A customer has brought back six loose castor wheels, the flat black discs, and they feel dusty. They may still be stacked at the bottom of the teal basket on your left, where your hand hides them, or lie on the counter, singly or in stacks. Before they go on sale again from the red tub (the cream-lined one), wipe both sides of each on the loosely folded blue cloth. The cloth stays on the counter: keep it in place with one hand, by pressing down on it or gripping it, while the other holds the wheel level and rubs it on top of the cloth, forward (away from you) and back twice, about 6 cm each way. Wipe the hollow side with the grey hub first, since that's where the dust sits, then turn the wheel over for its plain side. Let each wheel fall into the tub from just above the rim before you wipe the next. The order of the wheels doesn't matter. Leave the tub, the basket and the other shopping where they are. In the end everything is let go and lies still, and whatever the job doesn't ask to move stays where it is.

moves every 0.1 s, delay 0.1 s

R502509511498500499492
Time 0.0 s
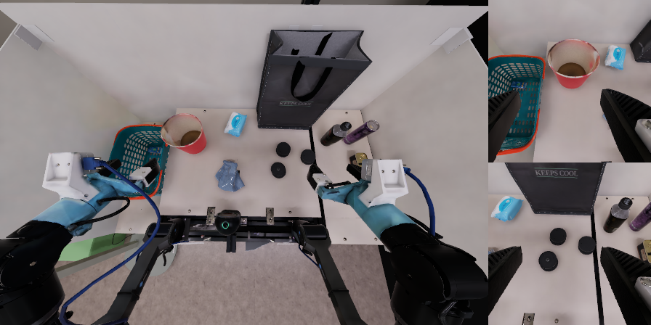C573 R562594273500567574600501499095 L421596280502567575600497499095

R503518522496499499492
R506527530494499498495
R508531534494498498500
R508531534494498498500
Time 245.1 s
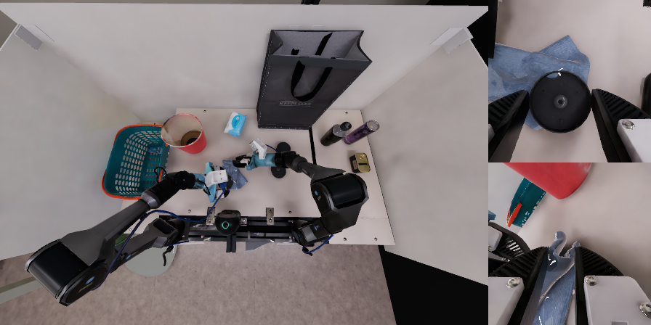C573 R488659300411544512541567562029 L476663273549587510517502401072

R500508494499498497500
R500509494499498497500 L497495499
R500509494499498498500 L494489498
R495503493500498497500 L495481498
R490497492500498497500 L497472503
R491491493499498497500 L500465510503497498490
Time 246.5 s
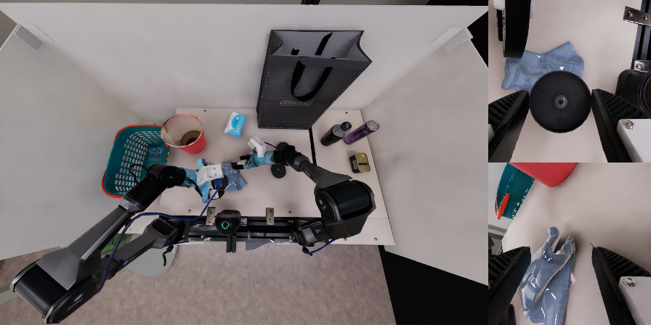C573 R492659299420559508552563557082 L470646274544589507524496403072

R511480515500505498500 L485460543508480496490
R512481515501505497500 L482460545508480497490
R514481516501505496500 L480459546508479497490
R515480516501506496500 L478461548507479497490
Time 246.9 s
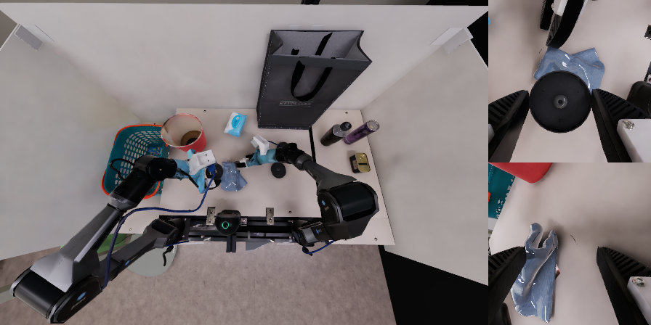C573 R497662302426567510561559552085 L465638284541589517542499409072

R517479516501507495500 L476464548507479497490
R519479515500508494500 L475466549507479498490
R520480515501508494500 L472469549507479498490
R521480515501509494500 L471471549507480498490
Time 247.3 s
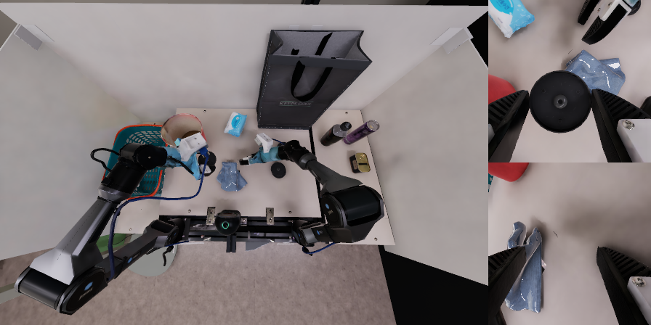C573 R505662304435575513571553546085 L458633295536590525558500419072

R521480515502509494500 L469473549507480498490
R513478512502507497500 L477476538508485498490
R513479513502507497500 L475478538508485498490
R515479514503507497500 L472478540508483498490
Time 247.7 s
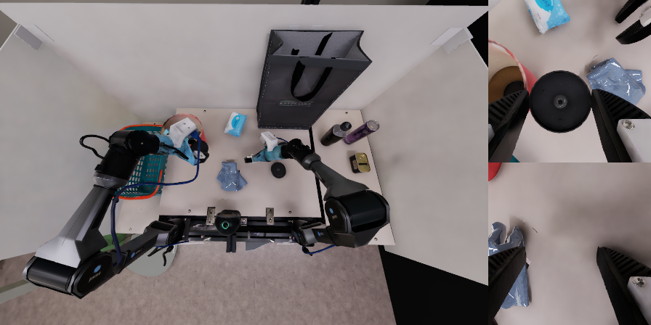C573 R511663306444582516579546540085 L451631304530590530570500429072

R519479515503508495500 L467477546508481499490
R514478513503507497500 L473478539509484499490
R515478514504508497500 L471477537509484499490
R517478515504509496500 L467476539509483499490
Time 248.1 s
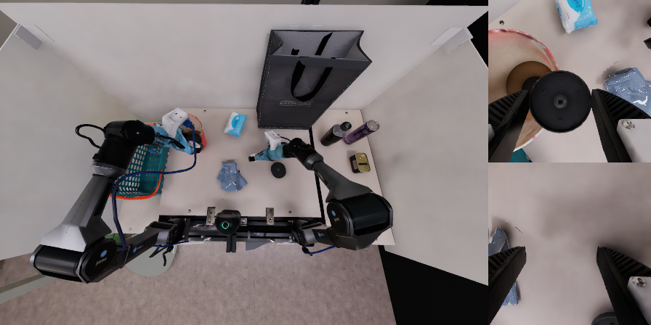C573 R518664307453586519585539535085 L444631312524591534580501440072

R520479516504510495500 L464475542510482499490
R526478518505511493500 L461474541509481499490
R531476520506513492500 L460473539509481500490
R534473521508514491500 L471481530508486500490
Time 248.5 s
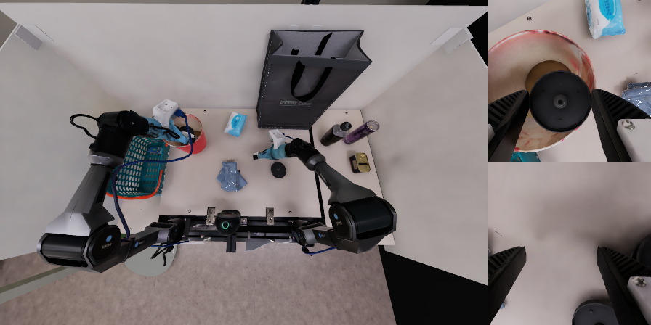C573 R526664310465591524592528527085 L434629322517591538589503454072

R536471520508515491500 L481490521508491499490
R535469519509515492500 L489493515508495499490
R535468519509515492500 L492491515509496499490
R533467518510515492500 L493486515509497499523
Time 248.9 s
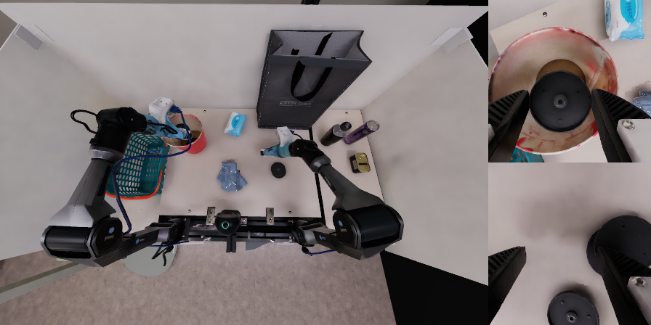C573 R538661314482593533598513516085 L431632323514592538591503459072

R531467517510514493500 L493482516510497499523
R521470514508511496500 L493481515510497499517
R518472512507510497500 L493481515509497499500
R517472511507509497500 L493481514509497499500
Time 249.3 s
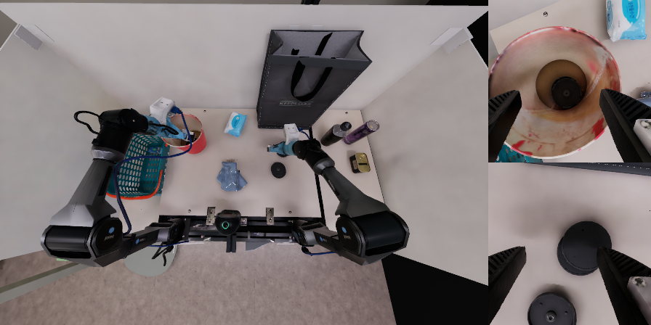C573 R546658316495592539600503507085 L431633324514591538591503459093

R514472510507509498500 L493480514509497499500
R511472509507507499500 L494477512508498499500
R507474508506506500500 L496477508506499499500
R504475508506505501500 L499480504504499499500
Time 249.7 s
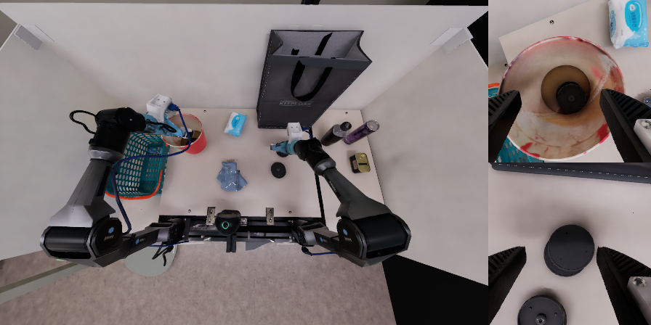C573 R550656317501591542600498502085 L430629327513589544592506461093

R503476507506505502500 L501485501
R503476507505505502500 L501488499
R503476507505505502500 L501488498
R503477506505505501500 L501489498
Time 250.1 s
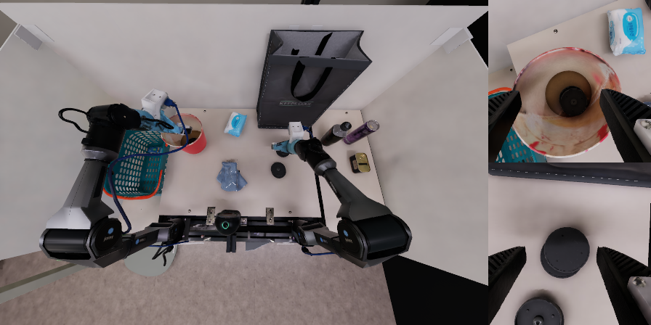C573 R551656318503590543600496500085 L430625328513588546592506461093

R502478505505504502500 L501492498
R501478505504504502500 L500496498
R500478505504503502500 L500498498
R500479504504503502500 L500498499
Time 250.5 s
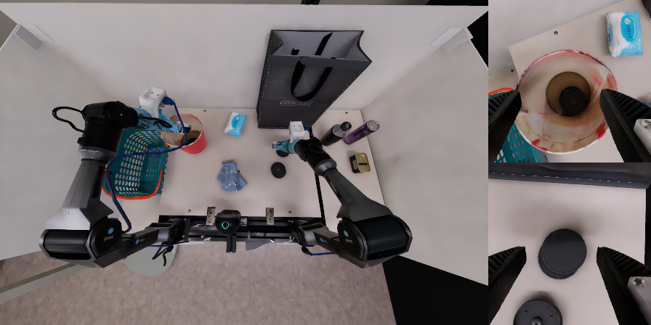C573 R552655318504590544600496499085 L430623328514588546592506461093

R500479504504503502500 L500498498
R500483503503503502500 L500498498
R500490501 L500498499
R500496499 L500498500
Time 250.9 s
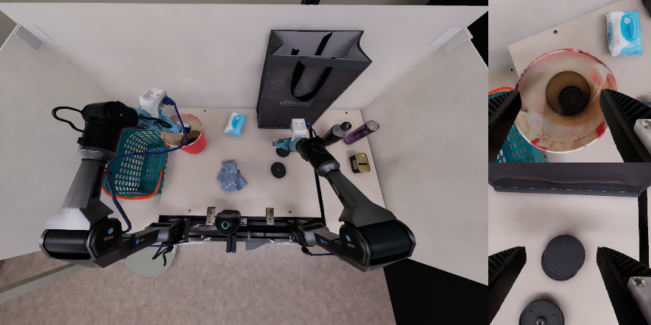C573 R552650320504588548600497497085 L430623327514588546592506462093

hold
hold
hold
hold
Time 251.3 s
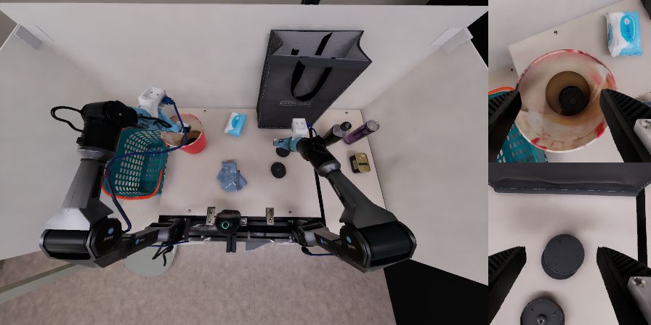C573 R552650319504588547600497496085 L430623327514588546592506462093

R500503501500507501500 L504500500500500499500
R501506501500514501500 L508501501500500497500
R502509502500519500500 L512501501500499496500
R504513502499521499500 L514502502500499496500
R504521501499523499500 L524502502500499493500
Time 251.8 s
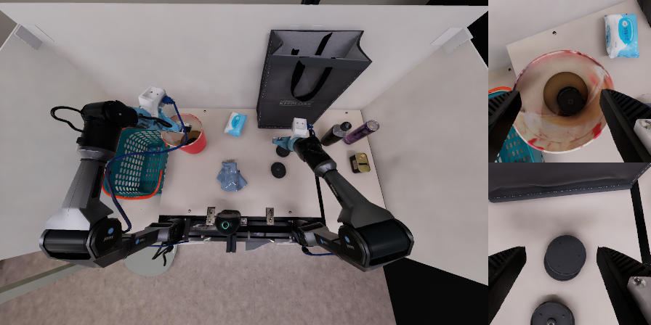C573 R551651320512588547598499478085 L431623327515588546593503464093

R505528501499524499500 L533503503501499490500
R504531500499518499500 L542502501500499486500
R504532500499511499500 L547502498499499484500
R503528499498505499500 L548500492498499484500
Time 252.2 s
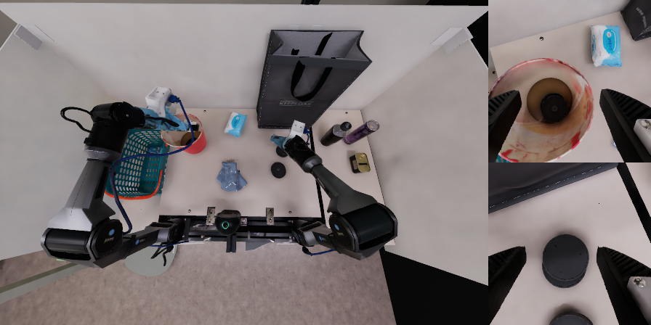C573 R552658320522587543590499456085 L443623327526585546593491465093

R502525498 L547499488497499485500
R501519498 L535499489498499490500
R500515498 L533499485497499491500
R501513498 L534500481496499491500
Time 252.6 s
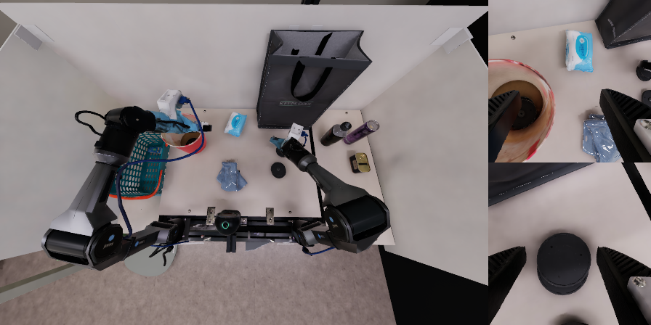C573 R552662320523588543589499455085 L455622323536583543592477467093

R501512497 L530501483496499492500
R501511497 L529505478495499493500
R501510497498498498500 L528508474494499494500
R501509497498498498500 L522508478495499496500
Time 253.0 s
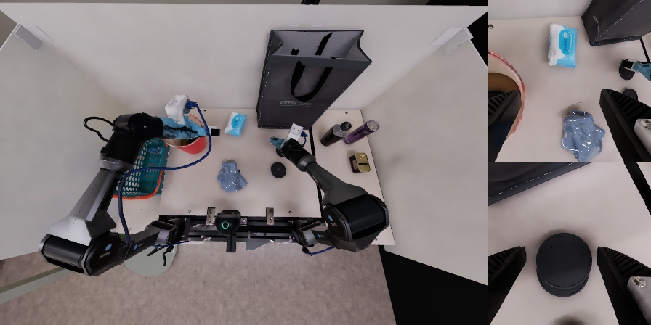C573 R552663320523587543589499454085 L465622316542582539590468470093

R501509497 L518514476493499497500
R501509497 L516520473491498498500
R501508497 L512517479493499499500
R500504498 L509521479492499500500
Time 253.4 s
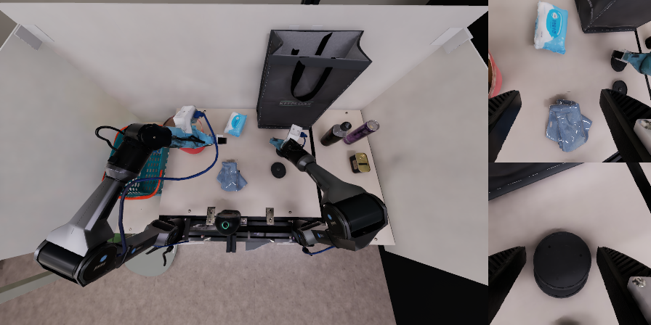C573 R553665320524588542590497456085 L470627307543584532590463476093

L506525477490499502500
R500500500500500500470 L505531475488499503500
R500500500500500500470 L503535475486499504500
R500500500500500500482 L502538478486499505500
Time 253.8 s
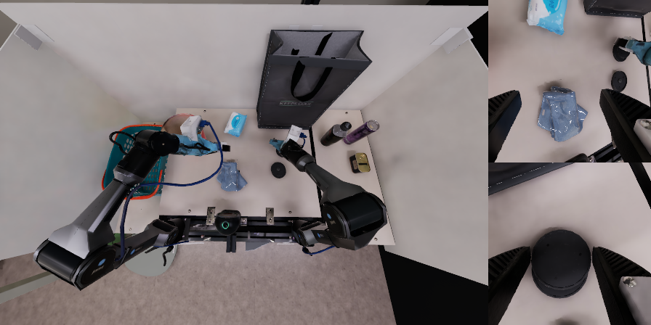C573 R552665320524588542590497456074 L472633300542588524590462482094

R500500500500500500483 L503541480486499506500
R500495500500500500483 L505543483487499507500
R500490500500500500483 L507543486488499507500
R500478500 L509542490491499506500
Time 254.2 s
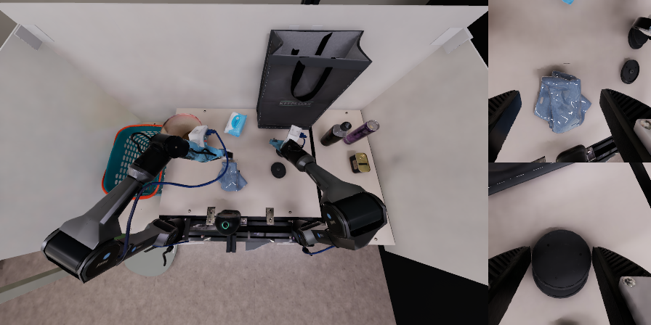C573 R552665320523588542590497456074 L473644295537592511593464489094

R500466501 L510542493493499505500
R500454501 L511539498496499503500
R499449502 L510537500
R500457501 L508529501
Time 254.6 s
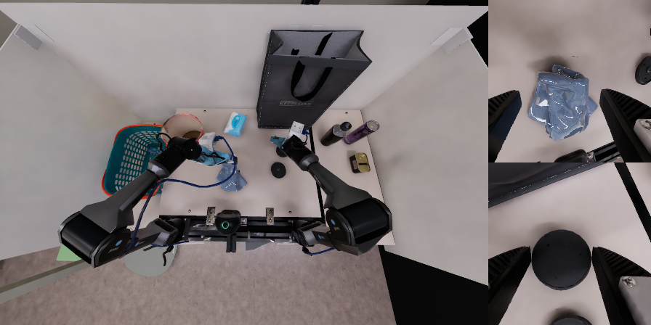C573 R553655320524588541590496456074 L476655293533594507594467493094

R494465497501496501490 L508527501
R487470493500492502490 L509527501
R478477490500486502490 L509525500
R471482489500482502490 L508522499
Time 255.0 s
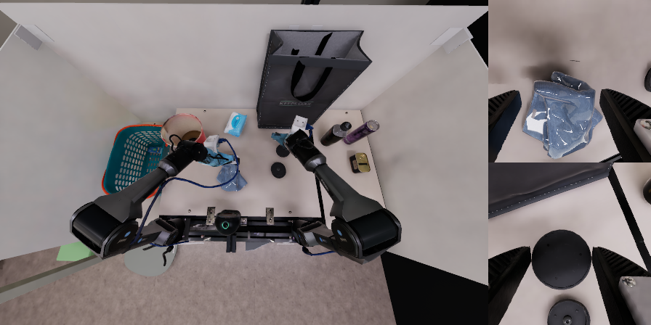C573 R550647318520588542593496463074 L478662295533594507594467494094

R465489486499479502490 L505515498500502501460
R462496484499477502490 L503511497500503501460
R458500482499475502490 L501508497500503501465
R457501482499474502490 L501508496500503501478
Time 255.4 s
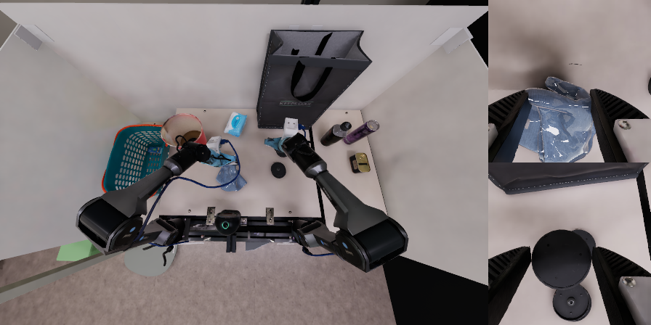C573 R539647314509590543599496486074 L480664295533594507594467494068

R469498488500482502490 L501508496500502501478
R469497487500483502490 L500509497500506501478
R466498484500481502490 L499509499499510501490
R473497487501484502490 L498509499499509501490
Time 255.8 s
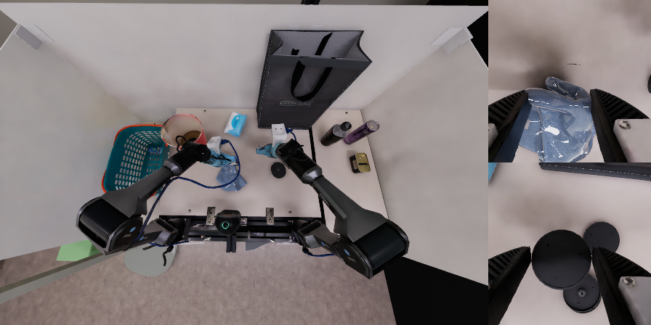C573 R529648309500591541600496508074 L480664295534594507594467490068

R470497484501482502490 L497510500499510502490
R467497481500480502490 L495511501499511502490
R474496485501485502490 L495510501498509502490
R472496481501483502490 L498512498498505502490
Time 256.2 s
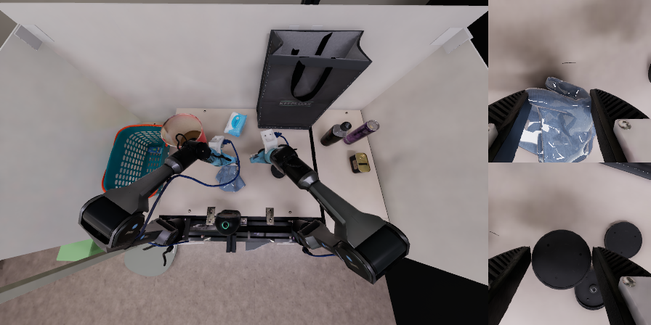C573 R521650303492592538596496529074 L481664295535593504592466480068

R470496478501480503490 L502513495498502502490
R476495483501484502490 L501513495498501502490
R473494479501483503490 L500513496498501502490
R471494475501481503490 L499513496498501502490
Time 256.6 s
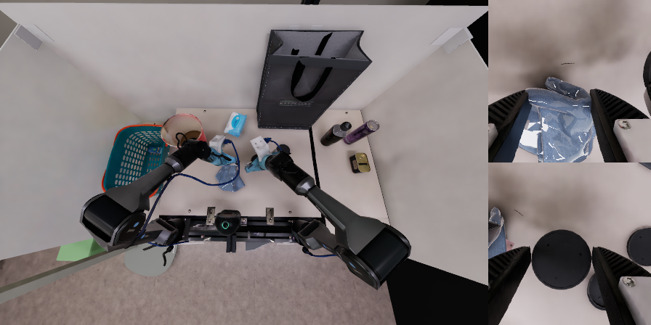C573 R514651297486593535589497545074 L481664295536593504592466478068

R478493481502484503490 L499513496497501502490
R476493478501483503490 L498513496497501502490
R474493474502480503490 L498513496497501502490
R479493480502485503490 L498513496497501502490
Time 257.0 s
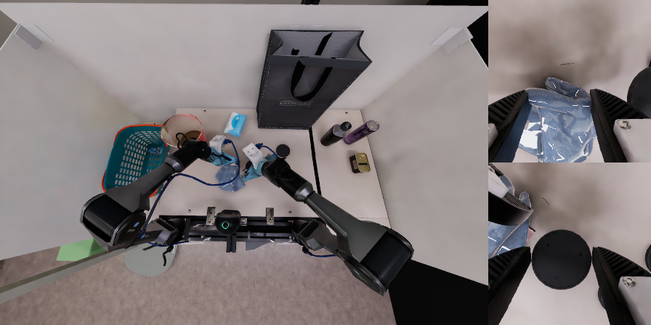C573 R507651289479593531578497563074 L481664295536593504592466478068

R477493476502483504490 L498513496497501502490
R475492472502481505490 L498513496497500502490
R480492479502485504490 L498513496497500502490
R479492476502483505490 L498513496497500502490
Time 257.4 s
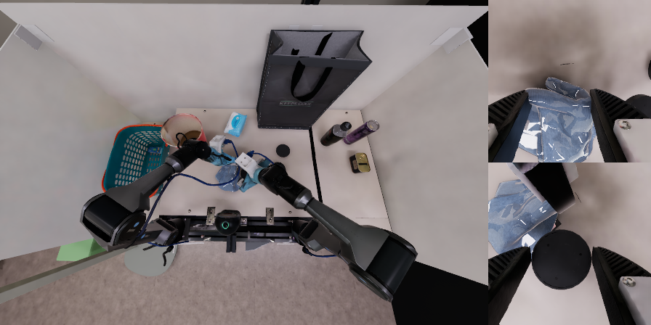C573 R501651281472592526564498577074 L481664295536593504591466478068

R479493476502483505490 L498513496497500502490
R481493478502485505490 L498513496497500502490
R482493480502486505490 L498513495497500502490
R484493483502488505490 L498513496497500502490
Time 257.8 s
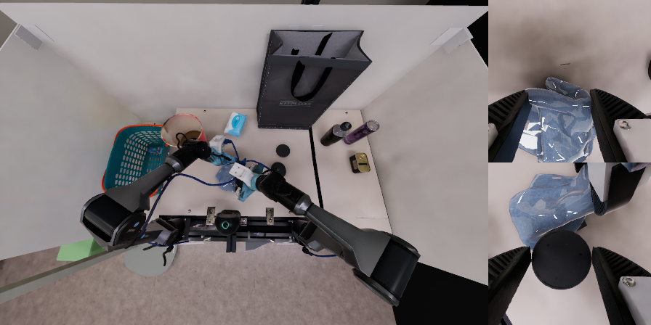C573 R496652274466592521550499587074 L481664295536593504591466478068

R485493485502489505490 L498513496497500502490
R487493487502491504490 L498513496497500502490
R489493491501494504490 L498513496497500502490
R491493493501495504490 L498513496497500502490
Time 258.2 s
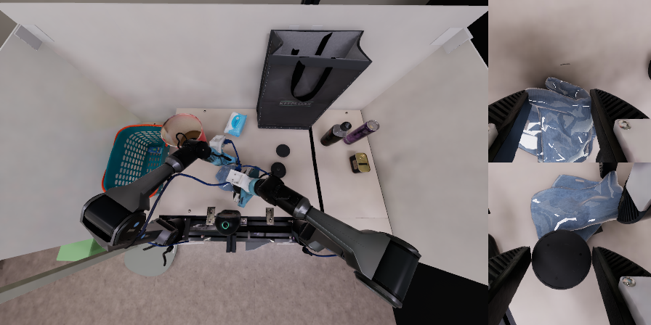C573 R493652269463591517540499592074 L481664295536593504591466478068

R491493493501495504490 L498513496497500502490
R491494493502495504490 L498513495497500502490
R491494492502495504490 L498513496497500502490
R491493493501495505490 L498513496497500502490
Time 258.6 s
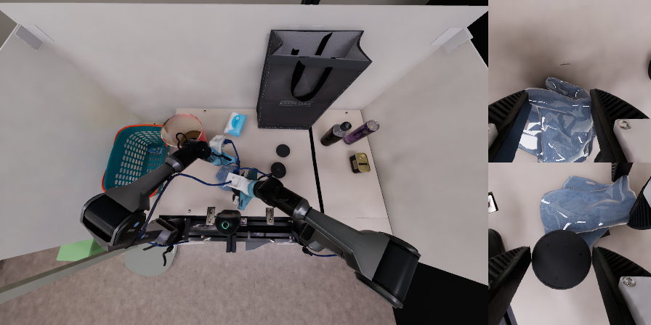C573 R492653267461591516535499594074 L481664295536593504591466478068

R492492495501496504490 L498513495497500502490
R493492498501498504490 L498513495497500502490
R495492500501500504490 L498513496497500502490
R495492500501500504490 L498513496497500502490
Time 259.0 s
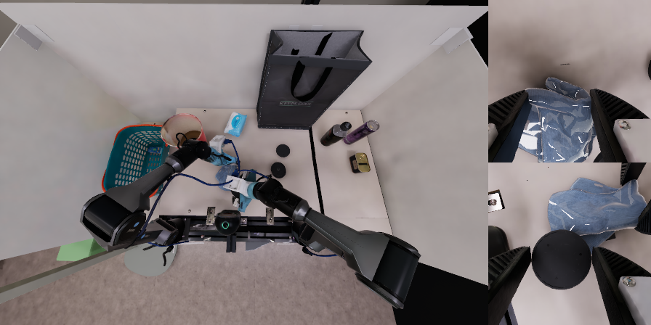C573 R491653266460590514532499595074 L481664295536593504591466478068

R495492500501500504490 L498513495497500502490
R495492501501500503490 L498513495497500502490
R496493501 L498513496497500502490
R497495501 L498513495497500502490
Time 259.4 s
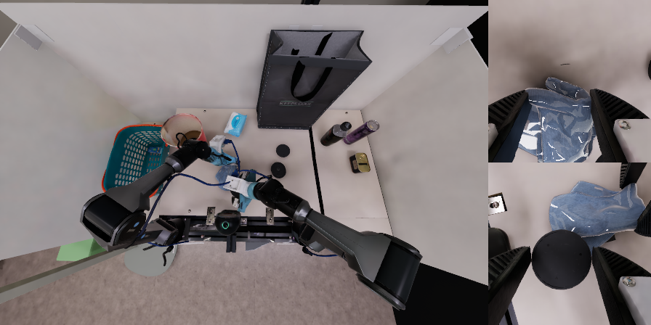C573 R491652266458590515532499595074 L481664295536593504591466478068

R498496501 L498513495497500502490
R498497501 L498513495497500502490
R498498501 L498513495497500502490
R499498501 L498513496497500502490
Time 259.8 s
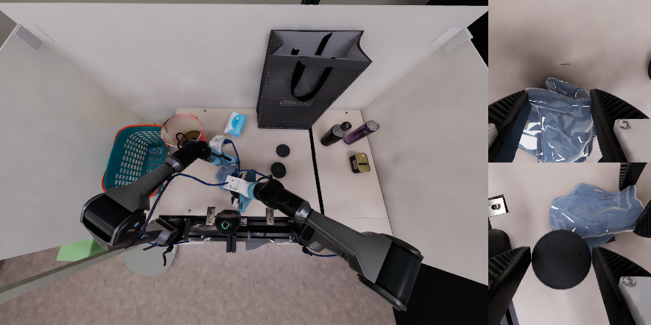C573 R490651266458589515532500595074 L481664295536593504591466478068

L498513495497500502490
L498513495497500502490
L498513495497500502490
L498513496497500502490
R500508499499500498490 L498513495497500502490
R499515499499500496490 L498513495497500502490
R499519499498501495490 L498513495497500502490
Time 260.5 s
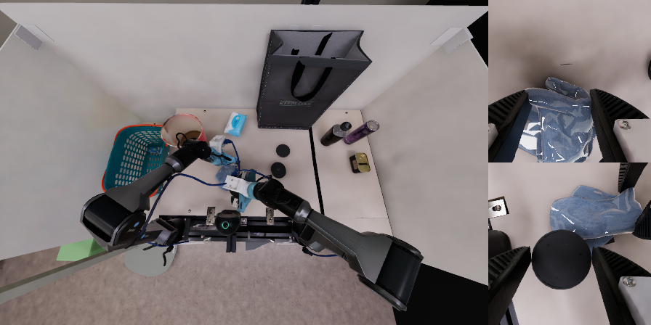C573 R490652266457589515532500595074 L481664295536593504591466478068

R500522499498501495490 L498513495497500502490
R502519501499501496490 L498513495497500502490
R502516501 L498513495497500502490
R503515500 L498513495497500502490
